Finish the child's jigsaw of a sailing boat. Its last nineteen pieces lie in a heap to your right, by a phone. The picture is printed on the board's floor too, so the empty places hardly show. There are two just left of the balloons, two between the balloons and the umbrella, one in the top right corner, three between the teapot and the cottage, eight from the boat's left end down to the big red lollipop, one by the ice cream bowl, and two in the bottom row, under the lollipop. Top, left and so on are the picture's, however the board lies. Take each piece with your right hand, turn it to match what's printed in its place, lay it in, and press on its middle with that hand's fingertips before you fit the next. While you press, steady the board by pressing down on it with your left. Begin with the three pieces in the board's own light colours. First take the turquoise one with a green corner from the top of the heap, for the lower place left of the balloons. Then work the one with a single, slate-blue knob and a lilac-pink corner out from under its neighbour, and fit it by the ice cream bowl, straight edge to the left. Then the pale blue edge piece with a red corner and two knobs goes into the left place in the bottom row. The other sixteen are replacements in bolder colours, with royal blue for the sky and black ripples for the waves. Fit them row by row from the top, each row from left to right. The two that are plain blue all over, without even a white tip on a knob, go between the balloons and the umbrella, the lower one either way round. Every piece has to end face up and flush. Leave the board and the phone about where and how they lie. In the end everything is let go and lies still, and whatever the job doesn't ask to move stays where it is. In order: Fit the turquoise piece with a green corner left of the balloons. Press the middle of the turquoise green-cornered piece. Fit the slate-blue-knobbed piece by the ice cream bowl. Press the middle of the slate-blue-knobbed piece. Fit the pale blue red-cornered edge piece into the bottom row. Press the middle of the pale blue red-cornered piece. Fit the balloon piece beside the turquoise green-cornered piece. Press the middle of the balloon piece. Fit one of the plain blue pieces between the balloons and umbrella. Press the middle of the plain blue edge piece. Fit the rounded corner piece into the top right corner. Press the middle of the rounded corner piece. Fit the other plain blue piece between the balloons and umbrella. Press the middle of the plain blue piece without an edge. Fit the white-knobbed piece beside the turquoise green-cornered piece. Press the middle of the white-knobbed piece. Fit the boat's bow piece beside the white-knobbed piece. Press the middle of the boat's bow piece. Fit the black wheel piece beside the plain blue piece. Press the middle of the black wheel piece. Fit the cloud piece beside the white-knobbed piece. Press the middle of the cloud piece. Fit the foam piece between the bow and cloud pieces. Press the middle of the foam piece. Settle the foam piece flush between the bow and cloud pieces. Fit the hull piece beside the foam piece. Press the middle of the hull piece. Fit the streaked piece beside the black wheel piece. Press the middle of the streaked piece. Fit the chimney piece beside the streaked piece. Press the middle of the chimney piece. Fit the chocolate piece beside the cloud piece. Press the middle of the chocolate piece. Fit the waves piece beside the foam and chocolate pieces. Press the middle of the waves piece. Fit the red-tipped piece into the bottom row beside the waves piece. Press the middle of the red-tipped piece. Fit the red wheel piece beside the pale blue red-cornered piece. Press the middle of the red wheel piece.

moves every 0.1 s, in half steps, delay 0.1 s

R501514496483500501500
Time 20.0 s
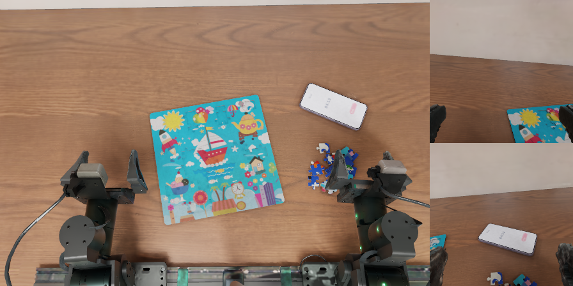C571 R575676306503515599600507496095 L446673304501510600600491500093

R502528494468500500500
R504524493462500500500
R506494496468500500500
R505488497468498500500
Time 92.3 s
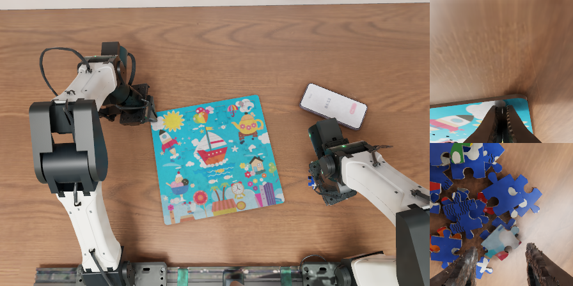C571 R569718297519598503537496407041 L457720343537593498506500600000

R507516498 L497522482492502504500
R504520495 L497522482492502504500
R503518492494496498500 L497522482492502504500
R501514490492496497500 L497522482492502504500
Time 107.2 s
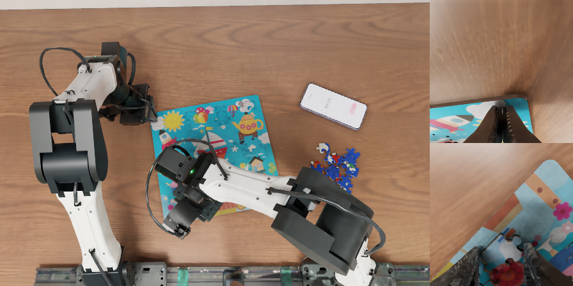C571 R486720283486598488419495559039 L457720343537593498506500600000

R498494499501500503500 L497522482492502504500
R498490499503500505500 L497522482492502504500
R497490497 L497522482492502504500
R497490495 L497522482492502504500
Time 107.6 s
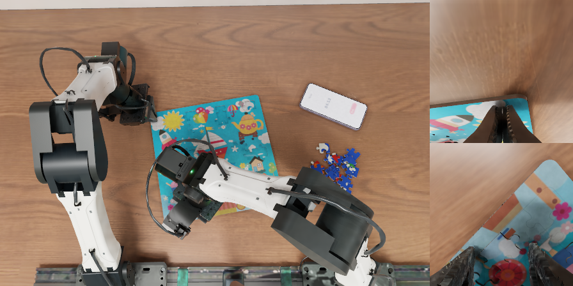C571 R485720283485598488419495559045 L457720343537593498506500600000

R497488495 L497522482492502504500
R499488497 L497522482492502504500
R499488497 L497522482492502504500
R499488497 L497522482492502504500
R499488497 L497522482492502504500
R499488497 L497522482492502504500
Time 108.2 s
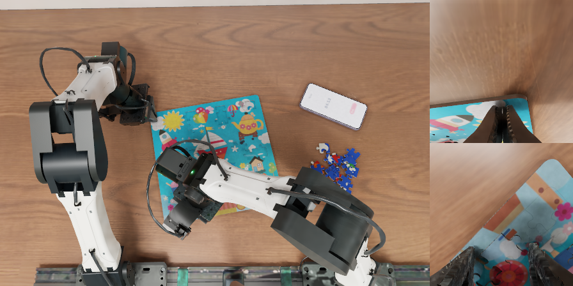C571 R486720283485598488419495559045 L457720343537593498506500600000

R496486499 L497522482492502504500
R496490499 L497522482492502504500
R496494499 L497522482492502504500
L497522482492502504500
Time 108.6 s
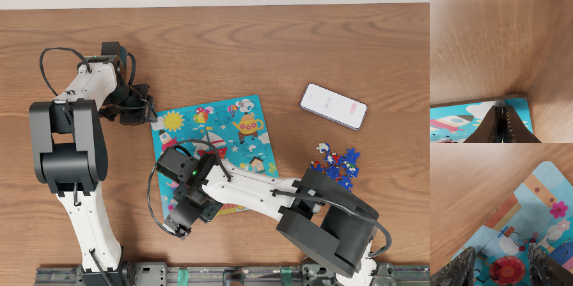C571 R485719283484598489419493559045 L457720343537593498506500600000

L497522482492502504500
L497522482492502504500
L497522482492502504500
R500502500500500500460 L497522482492502504500
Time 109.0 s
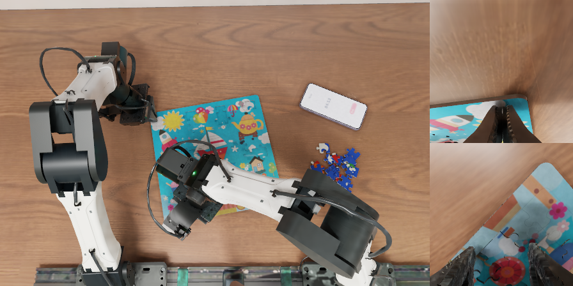C571 R485718283484598489420493559045 L457720343537593498506500600000

R500502500500500500460 L497522482492502504500
R500504500501500498479 L497522482492502504500
R503506499 L497522482492502504500
R503510499499500497500 L497522482492502504500
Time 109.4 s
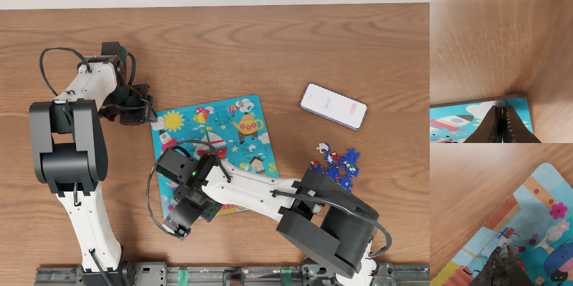C571 R485718283484598489420493559000 L457720343537593498506500600000

R504514499 L497522482492502504500
R507518498497500495500 L497522482492502504500
R509522497496500492500 L497522482492502504500
R512528496494500492500 L497522482492502504500
R515532494495500490500 L497522482492502504500
R515534494495500490500 L497522482492502504500
R517538493493500489500 L497522482492502504500
R517540493494500487500 L497522482492502504500
R517538493493500489500 L497522482492502504500
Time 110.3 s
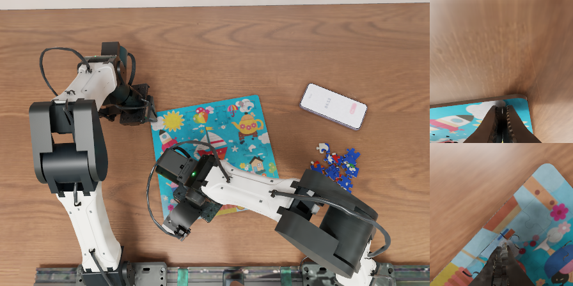C571 R485719283484598489419493559000 L457720343537593498506500600000

R515534494495500490500 L497522482492502504500
R515530494494500492500 L497522482492502504500
R515530494494500492500 L497522482492502504500
R515530494495500490500 L497522482492502504500
R512530496494500492500 L497522482492502504500
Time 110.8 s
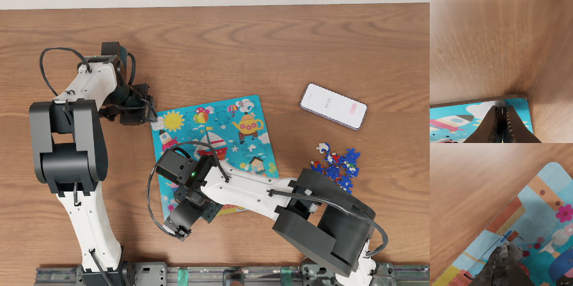C571 R486720282485598489419495559000 L457720343537593498506500600000

R512526496496500492500 L497522482492502504500
R512524496496500492500 L497522482492502504500
R512524496496500492500 L497522482492502504500
R512524496496500492500 L497522482492502504500
R512524496496500492500 L497522482492502504500
R512524496496500492500 L497522482492502504500
R512524496496500492500 L497522482492502504500
R511524497496500492500 L497522482492502504500
R510524495496500492500 L497522482492502504500
R509524497496500492500 L497522482492502504500
R504508499499500497500 L498508493497500501500
R497492503501500503500 L499492502502500501500
R492476504504500506500 L499476508506500500500
R487460506507500511500 L500462513513500500500
R485452508508500513500 L499450516515500501500
R482442509510500516500 L498438518518500502500
R501440515508516513536 L500440519517500499500
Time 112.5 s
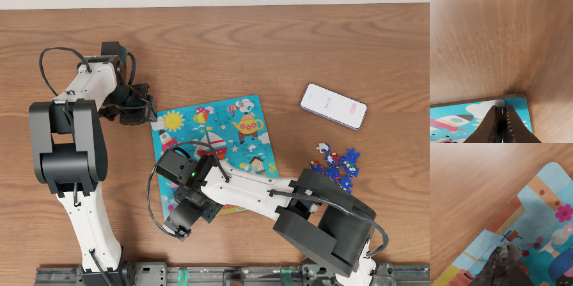C571 R485719283484598489419493559000 L457720343536593499506499600000

R520444517507532511536 L501446515515500499500
R547450524504546508521 L503458511511500499500
R562450535504552506500 L501462511511500499500
R553456537504544506500 L501462511511500499500
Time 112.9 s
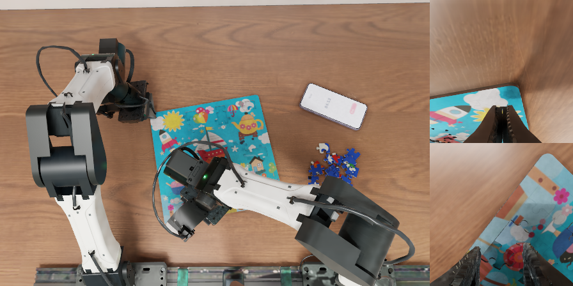C571 R491715283482598492428492569036 L457717344536593501506496600000

R555460537506542506500 L501462509511500499500
R563464533504544506500 L501468509509500499500
R554466533506538506500 L503480505
R556466535506540506500 L502490494503514505500
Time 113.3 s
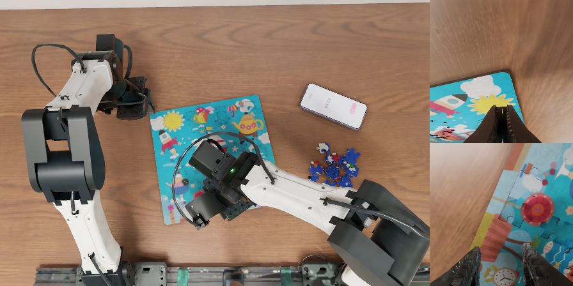C571 R502712286481598496444493583036 L457713345536593505506492599000

R562468535506542506500 L504492487501528511500
R554472533506536506500 L504490489503530511500
R558472534507538504500 L506482489508536513500
R565474534505542504500 L511476487511542516500
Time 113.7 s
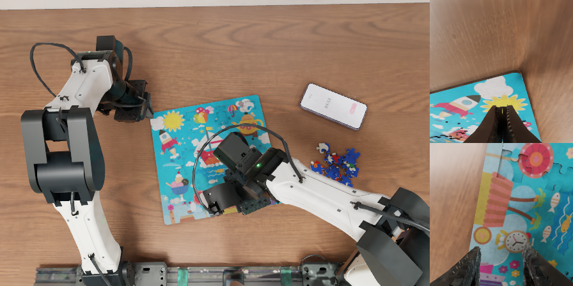C571 R511710290481598500461492592036 L456713342533594500515494599000

R557476532505536504500 L513476487510538514500
R561476531505538504500 L514482477510540516500
R571478528505542504500 L512492464505542516500
R563480525505536504500 L511498466504536514500
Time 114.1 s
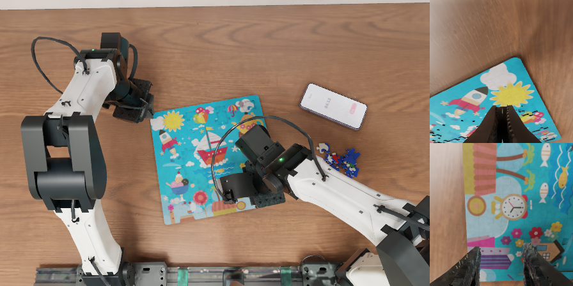C571 R521709294481598504480492598036 L458709340527596500533490594000

R565480526505536504500 L511498466506540515500
R571484528504540501500 L509498461505542516500
R561484525504534501500 L509498465504538514500
R563484525504536501500 L509496465508540515500
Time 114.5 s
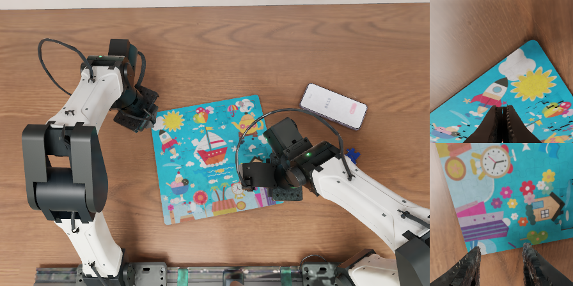C571 R533709298482598508501492600036 L459708334520598498550491586000

R571486526503540503500 L509498461508542515500
R563486521504534501500 L510500470508538515500
R565486521504536501500 L509500472510540514500
R572488524504538501500 L509502467512542515500
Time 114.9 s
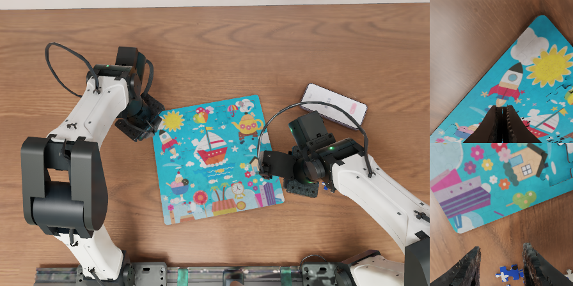C571 R543709301484598510520493598036 L460706328514599499565491576000

R563488521506534502500 L508502469508536513500
R565490521506534502500 L508500469508538513500
R572490524504538501500 L509504467510542514500
R562490523504534501500 L508504469509538511500
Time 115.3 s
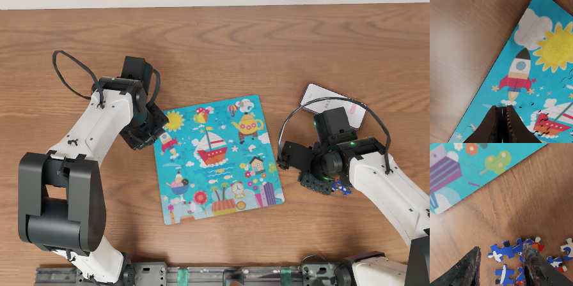C571 R554710304486598512539494592036 L461706323509600502578491563000

R564492523504534501500 L508502469511540512500
R571496526504538501500 L509504467513542513500
R561498525504534501500 L508506469509536511500
R562502529504536501500 L508504469511538510500
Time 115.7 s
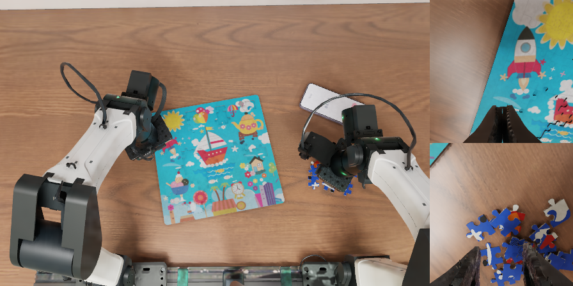C571 R565710306489598514556495583036 L463705317506600508588491547000

R569504533504540501500 L507506466513542511500
R561500531504534499500 L508506469509538509500
R562500535506536500500 L509506467511542510500
R568500542509542499500 L510508463513546511500
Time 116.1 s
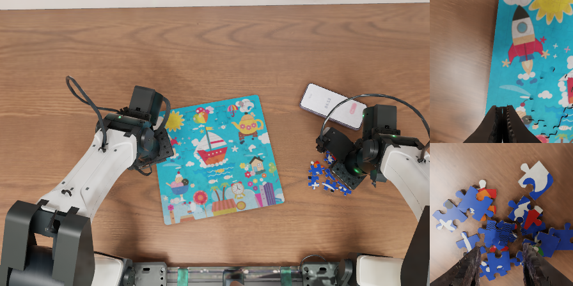C571 R574714308491599513571497571036 L464705312505599514595491530000

R565502540509552499500 L512508451516552509500
R551498538509554499500 L511508453518554508500
R533494534509540499500 L512510451516554508500
R523496527507526498500 L512512451516556508500
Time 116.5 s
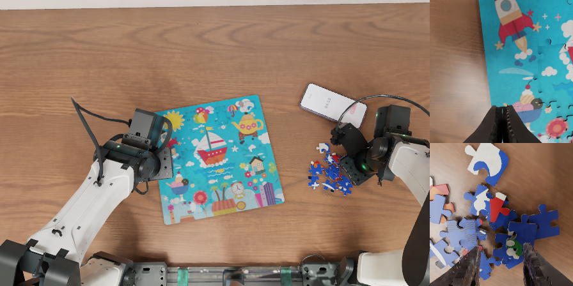C571 R582717310494599515585497553036 L465705305507597524599492506000

R518494523507514498500 L512514451517556506500
R516494520508510496500 L514514452518558504500
R515492518508506496500 L516516451516558501500
R514490515505506497500 L521516450515560499500
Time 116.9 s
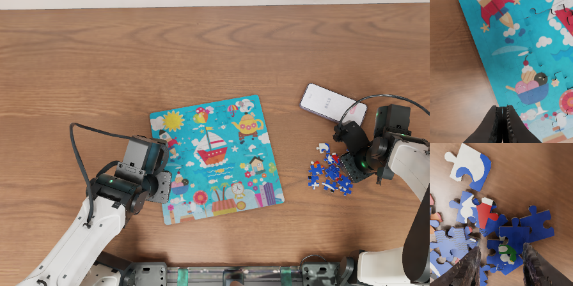C571 R582718312495598517588497547036 L466706297511594533598495480000

R513490511503504497500 L523518451515560499500
R513490511505504497500 L525518449514562496500
R513488513505504497500 L525520449515562494500
R513488513505504497500 L525520449513562492500
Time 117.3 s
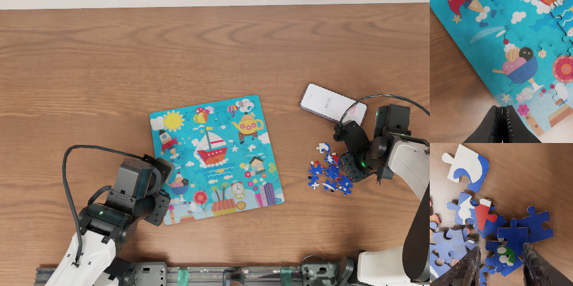C571 R583719312495598517588497547036 L467708289522590538589498454000

R511488512505504497500 L522522453512558489500
R508488513505502497500 L519522456509554491500
R506488513 L520522458507548492500
R504488512 L520520465505544491500
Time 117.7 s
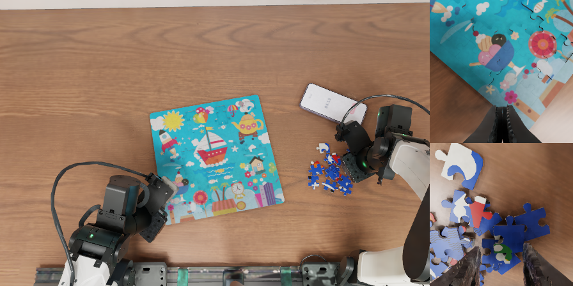C571 R584719312496598517589496546036 L469711283535585539575500434000

R503490509 L518518470503538491500
R502492507 L518518472501536490500
R500494506 L517514474503536491500
R501494504 L518510478501530490500
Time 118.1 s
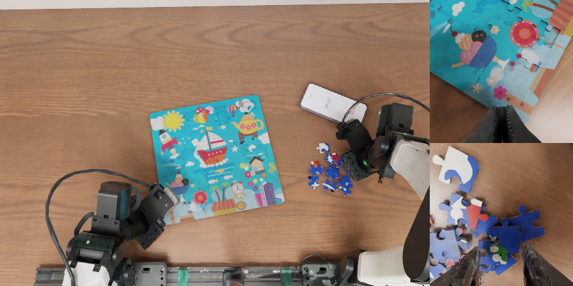C571 R584718313496598518589495545036 L469713280543582537564501424000

R501496503 L518512478504538489500
R499496502 L516516478505546485500
L517512480505540485500
L520502484506532487500
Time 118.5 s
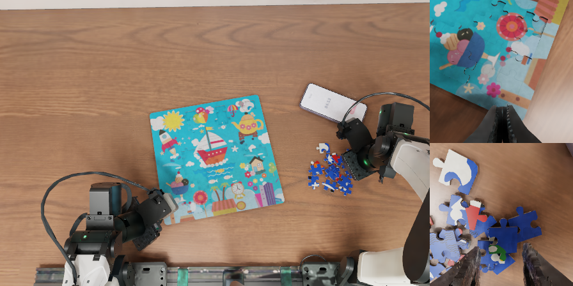C571 R584717313496598519589495545036 L469715278550581531554499416000

L520496490506522489500
L515496492503512491500
L512498496501508492500
L510498495498506493500
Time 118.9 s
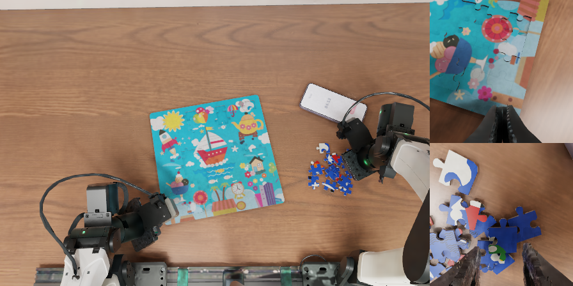C571 R584717313496598519589495545036 L470715277555578529545501411000

L508500494497504495500
L506500496
L503500497
hold
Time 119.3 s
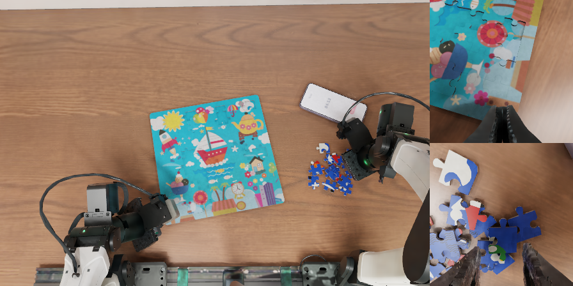C571 R584717313496598519589495545036 L471715277557577528544500410000

hold
hold
R503508499 L501512498
R503514497 L501520498
R502514494 L501518498
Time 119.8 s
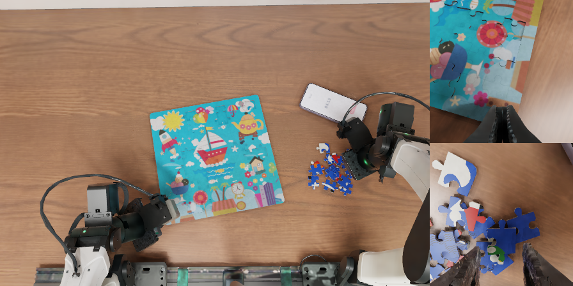C571 R584717314497598520589494545036 L471716277558577528543501410000

R500520487 L499518497
R501524485494500500500 L500516500
R499528483494500500500 L499518497
R499528478491500501500 L497516495496498501500
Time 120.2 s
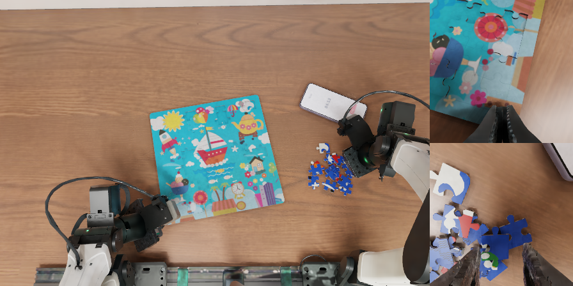C571 R585717316497597523589492545036 L471719277558577528543500410000

R497530472489500503500 L496516492495498503500
R496530469487500502500 L494518487494498506500
R496530469487500502500 L494518487494496506500
R496530469487500502500 L492518487492496506500
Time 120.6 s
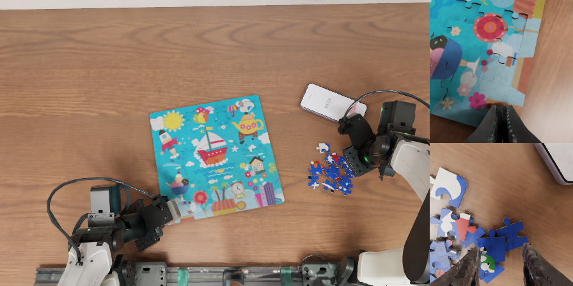C571 R585716317498597524589491545036 L472719277559576528543500410000

R496530469487500502500 L491518489492496506500
R496528473489500503500 L491518489491496508500
R498518480493500502500 L492518487491496508500
R499510489 L489518488493496508500
